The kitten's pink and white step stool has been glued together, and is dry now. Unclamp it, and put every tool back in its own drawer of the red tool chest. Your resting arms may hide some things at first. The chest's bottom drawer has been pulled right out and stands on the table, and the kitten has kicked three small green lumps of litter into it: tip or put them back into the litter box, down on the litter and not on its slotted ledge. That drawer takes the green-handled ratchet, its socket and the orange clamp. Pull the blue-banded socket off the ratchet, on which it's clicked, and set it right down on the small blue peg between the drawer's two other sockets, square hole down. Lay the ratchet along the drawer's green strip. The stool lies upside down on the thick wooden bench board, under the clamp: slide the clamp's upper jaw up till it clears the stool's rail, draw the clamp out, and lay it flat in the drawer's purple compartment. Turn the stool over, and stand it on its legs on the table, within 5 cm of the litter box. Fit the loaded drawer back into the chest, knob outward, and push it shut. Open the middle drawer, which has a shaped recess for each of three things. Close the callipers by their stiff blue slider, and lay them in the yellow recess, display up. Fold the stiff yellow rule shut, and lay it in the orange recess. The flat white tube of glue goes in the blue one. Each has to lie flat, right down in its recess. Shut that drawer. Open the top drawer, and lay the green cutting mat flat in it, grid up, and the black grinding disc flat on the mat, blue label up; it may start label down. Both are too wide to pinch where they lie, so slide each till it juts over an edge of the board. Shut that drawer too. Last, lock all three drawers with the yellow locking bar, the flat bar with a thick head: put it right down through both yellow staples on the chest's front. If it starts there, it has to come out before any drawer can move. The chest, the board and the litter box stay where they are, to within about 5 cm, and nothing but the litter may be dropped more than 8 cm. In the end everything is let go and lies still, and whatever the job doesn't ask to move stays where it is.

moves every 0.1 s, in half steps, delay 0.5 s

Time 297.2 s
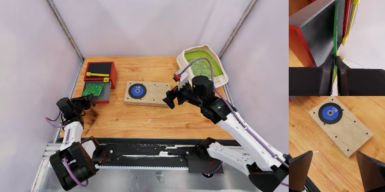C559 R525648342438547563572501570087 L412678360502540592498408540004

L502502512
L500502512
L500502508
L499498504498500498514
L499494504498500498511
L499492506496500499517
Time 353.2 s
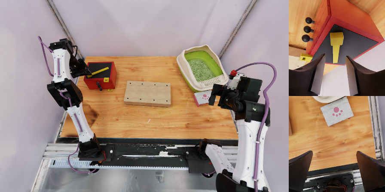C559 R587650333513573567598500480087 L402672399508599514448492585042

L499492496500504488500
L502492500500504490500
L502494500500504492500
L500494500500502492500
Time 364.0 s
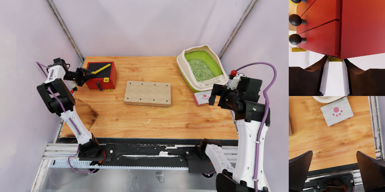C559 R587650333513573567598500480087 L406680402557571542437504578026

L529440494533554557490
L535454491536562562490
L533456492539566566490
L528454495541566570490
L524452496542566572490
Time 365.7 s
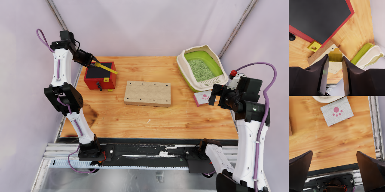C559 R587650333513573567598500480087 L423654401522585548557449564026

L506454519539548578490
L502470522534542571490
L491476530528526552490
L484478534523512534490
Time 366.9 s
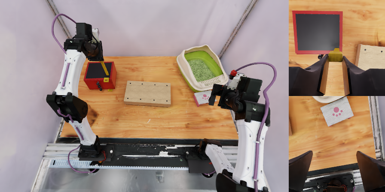C559 R587650333513573567598500480087 L430644399499575566600499503026

L502494502
L502494502
L500496500
L500496500
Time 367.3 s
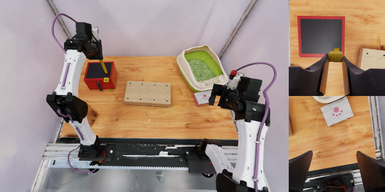C559 R587650333513573567598500480087 L429643401497572569600501504026

hold
hold
hold
L501502482
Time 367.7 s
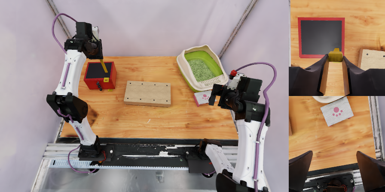C559 R587650333513573567598500480087 L429642401497571570600501504026

L502504465496500501490
L501504451
L504506444
L503512453494500501490
L501520463493500503490
L499526474493498503490
L499532474490498502490
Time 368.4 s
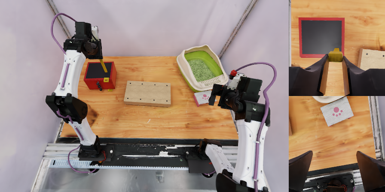C559 R587650333513573567598500480087 L429640397497571570600501503026

L499530474492498501490
L498522480494498501490
L499524486
L499528492
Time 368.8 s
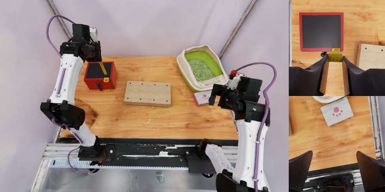C559 R587650333513573567598500480087 L430639393497571570600501503026

L499536494
L499532494
L499524496
L499516496
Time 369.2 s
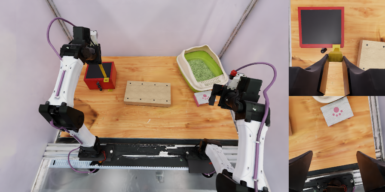C559 R587650333513573567598500480087 L430640390497572569600502503026

L499516496
L499518494
L499518494
L499516496
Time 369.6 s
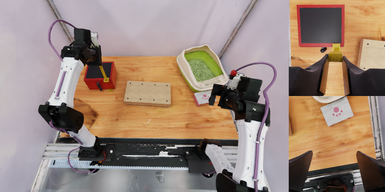C559 R587650333513573567598500480087 L430643390497573569600502503026

L500510498
L500504500
hold
hold
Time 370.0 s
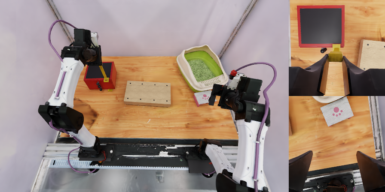C559 R587650333513573567598500480087 L430644389496573568600502503026

hold
hold
L500506500
L500510500
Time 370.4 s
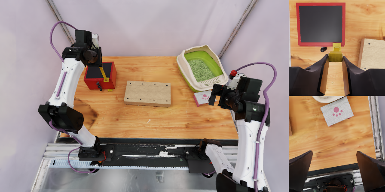C559 R587650333513573567598500480087 L430645389496573568600503503026

L500516500
L500518500
L498516502
L498516502504500501490
L498516500
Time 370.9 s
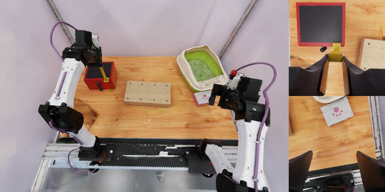C559 R587650333513573567598500480087 L430646389496574568600502504026

L498518500
L500514502
L500516502
L500516502
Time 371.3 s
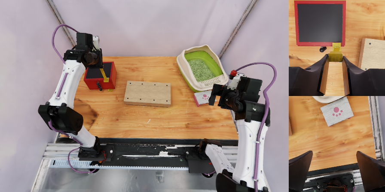C559 R587650333513573567598500480087 L430648389496573568600502504026

L498514502
L498514502
L500516502
L498514502
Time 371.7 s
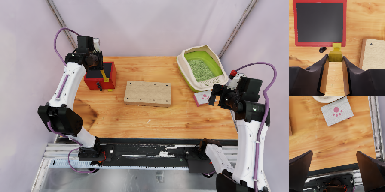C559 R587650333513573567598500480087 L429651389495573568600502504026

L498514502
L498514502
L500514500
L500514502
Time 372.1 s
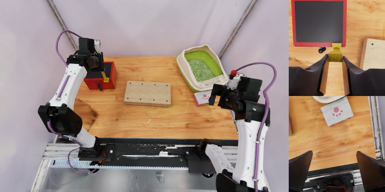C559 R587650333513573567598500480087 L430654389495573568600502504026

L498516502
L498514502
L498516502
L498516500
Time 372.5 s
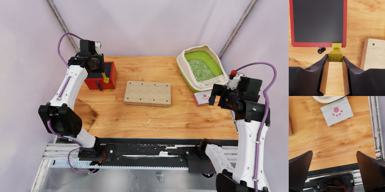C559 R587650333513573567598500480087 L430656389495573568600502504026

L498514500
L498514500
L500516500
L498516502
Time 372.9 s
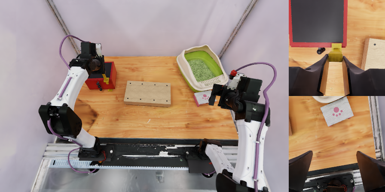C559 R587650333513573567598500480087 L430659389495573568600502504026

L498518502
L498518502
L498516500
L498516500
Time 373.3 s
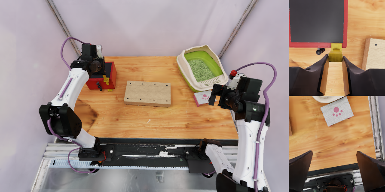C559 R587650333513573567598500480087 L430662389495573569600502504026

L498516500
L500516500
L498516500
L498518500
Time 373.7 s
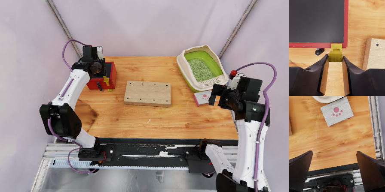C559 R587650333513573567598500480087 L430664389495573568600502504026

L498516500
L498518500
L500518500
L498516500
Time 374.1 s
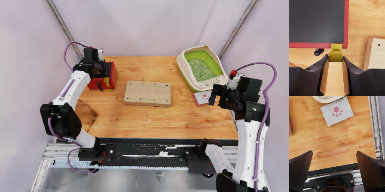C559 R587650333513573567598500480087 L430666389495573569600502504026

L498516500
L498518500
L500518500
L498518500
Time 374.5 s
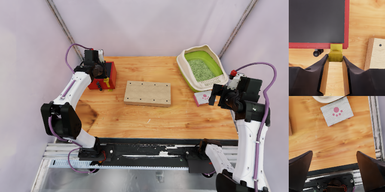C559 R587650333513573567598500480087 L430669389495573569600502504026

L498518500
L500518500
L498520500
L498520500
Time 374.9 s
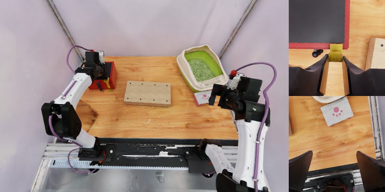C559 R587650333513573567598500480087 L430671389495572569600502504026

L500520500
L498522500
L498522500
L498524500
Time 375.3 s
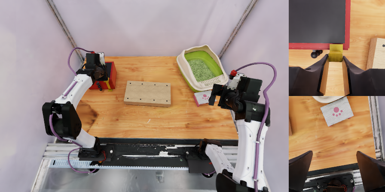C559 R587650333513573567598500480087 L430673389495572569600502504026

L500524500
L500526500
L500526498
L498522498
